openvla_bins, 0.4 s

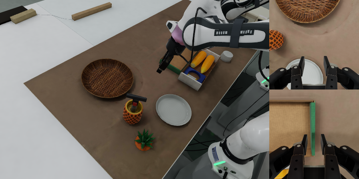R 421 -370 1230, -7 53 84, 60 -65 46, 30. L 121 -100 829, -36 59 72, 36 -63 69, 44. Camera 761, 13 -60 -79

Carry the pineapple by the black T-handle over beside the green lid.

128 128 128 128 128 128 87 88 178 68 145 102 125 158
